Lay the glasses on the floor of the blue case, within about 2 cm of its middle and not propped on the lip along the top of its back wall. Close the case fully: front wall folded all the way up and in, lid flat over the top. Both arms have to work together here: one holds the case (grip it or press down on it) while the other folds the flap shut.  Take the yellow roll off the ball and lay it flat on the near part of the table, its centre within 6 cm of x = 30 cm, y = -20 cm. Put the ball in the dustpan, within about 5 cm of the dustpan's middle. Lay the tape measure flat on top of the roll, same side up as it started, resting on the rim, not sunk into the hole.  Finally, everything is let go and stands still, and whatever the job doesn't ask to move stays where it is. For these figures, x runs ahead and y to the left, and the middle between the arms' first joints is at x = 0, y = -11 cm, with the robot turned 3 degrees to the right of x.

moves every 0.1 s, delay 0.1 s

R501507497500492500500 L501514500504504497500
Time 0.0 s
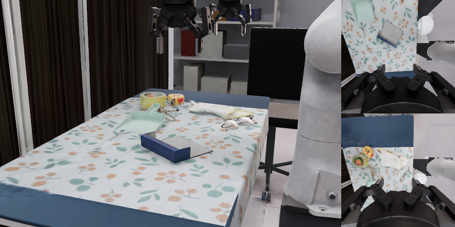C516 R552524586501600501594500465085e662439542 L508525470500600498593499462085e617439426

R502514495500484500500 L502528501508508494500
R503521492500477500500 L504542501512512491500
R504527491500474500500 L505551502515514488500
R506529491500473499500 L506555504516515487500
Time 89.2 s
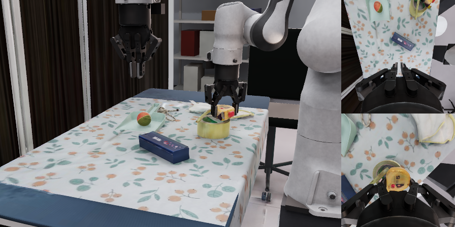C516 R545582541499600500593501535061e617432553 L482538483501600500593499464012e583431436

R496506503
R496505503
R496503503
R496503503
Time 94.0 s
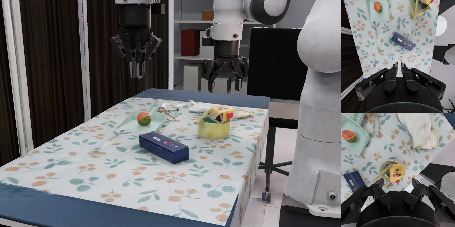C516 R544564542500600500593500538085e638432556 L482538483501600500593499464012e583431436

hold
hold
hold
hold
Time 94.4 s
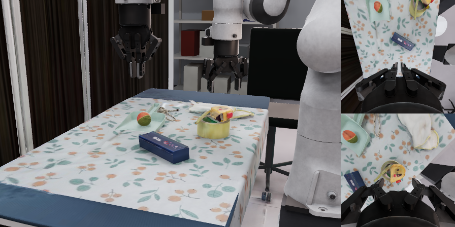C516 R544564542500600500593500538085e638432556 L482538483501600500593499464012e583431436

hold
hold
hold
hold
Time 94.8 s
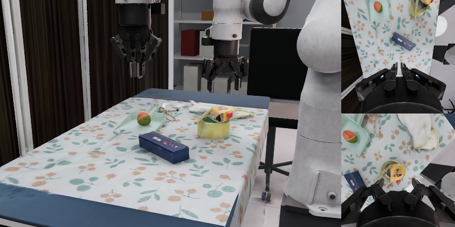C516 R544564542500600500593500538085e638432556 L482538483501600500593499464012e583431436

hold
hold
hold
hold
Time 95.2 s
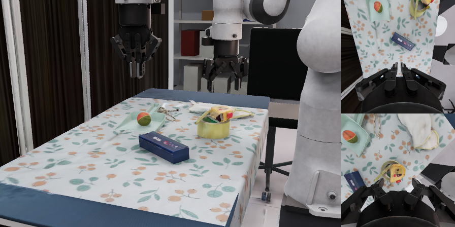C516 R544564542500600500593500538085e638432556 L482538483501600500593499464012e583431436

done
